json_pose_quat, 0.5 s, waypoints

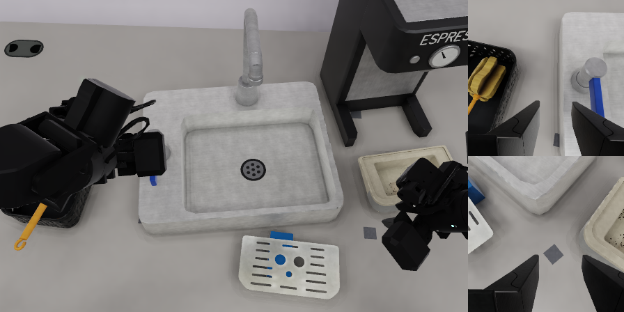R 261 -262 101, 31 38 -87, 74 -68 -3, 40. L 318 203 174, 60 7 -80, 12 -99 0, 30. Camera -4 -6 710, 52 2 -85, 4 -100 0
{"right": {"position": [0.261, -0.262, 0.101], "rotation": [0.114, -0.887, -0.386, -0.227], "gripper": 0.040}, "left": {"position": [0.318, 0.203, 0.174], "rotation": [0.019, -0.946, -0.058, -0.317], "gripper": 0.030}}

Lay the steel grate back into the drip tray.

{"right": {"position": [0.214, -0.188, 0.089], "rotation": [0.030, -0.978, -0.109, -0.178]}}
